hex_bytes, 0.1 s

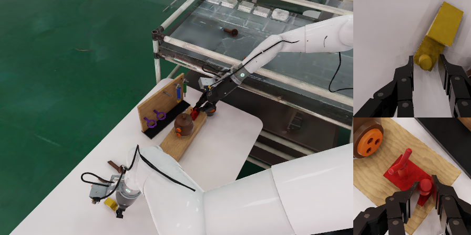R 94 848 697, -63 77 -10, -15 1 99, 14. L -216 898 263, -34 94 2, 7 0 100, 26. Camera 928, 0 79 61, 100 0 0

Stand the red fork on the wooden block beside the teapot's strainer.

81280C7FF7F980A7F9E337FD8047FF800800800BAF
